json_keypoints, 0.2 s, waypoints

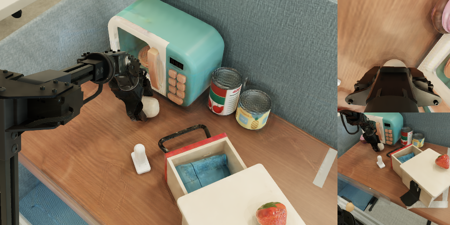R 384 165 25, 29 -3 -96, 83 50 24, 47. Camera 60 -192 600, 47 41 -78, 66 -75 0
{"arm": {"points": [349.1, 168.8, 139.5, 356.3, 148.6, 16.8, 412.2, 182.2, 32.9]}}

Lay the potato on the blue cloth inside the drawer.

{"arm": {"points": [350.5, 166.3, 137.4, 376.0, 156.5, 20.0, 395.9, 168.5, 25.7]}}
